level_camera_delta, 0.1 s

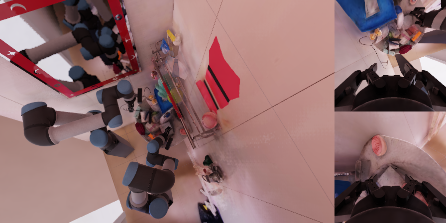R 17 1484 243, 39 81 45, -32 57 -75, 85. L -230 1214 402, -2 100 0, 3 0 -100, 85. Camera 1527, 0 96 27, 100 0 0

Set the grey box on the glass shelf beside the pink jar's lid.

R502519504500500500501 L500500500500500500501
